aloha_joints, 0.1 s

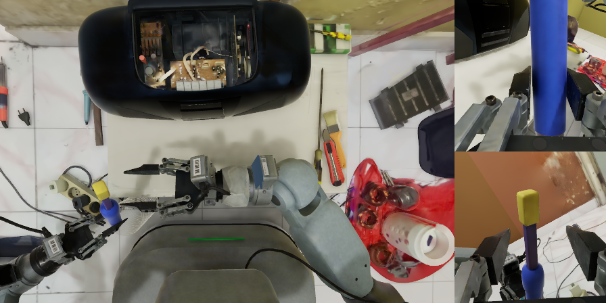R joints -74 69 2 116 35 -23 -53, 228 151 465, 0 99 10, 88 5 -47, 56. L joints 123 -62 -55 -98 -42 -23 78, 138 225 309, 51 -85 -12, -81 -52 26, 29. Camera 297 4 874, -2 -5 -100, 0 -100 5
[2.140, -1.086, -0.955, -1.718, -0.731, -0.399, 1.362, 0.28, -1.290, 1.197, 0.033, 2.020, 0.607, -0.407, -0.920, 0.55]

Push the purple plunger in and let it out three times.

[2.088, -1.060, -0.880, -1.623, -0.730, -0.462, 1.350, 0.00, -1.247, 1.231, -0.044, 1.991, 0.609, -0.406, -0.853, 0.55]
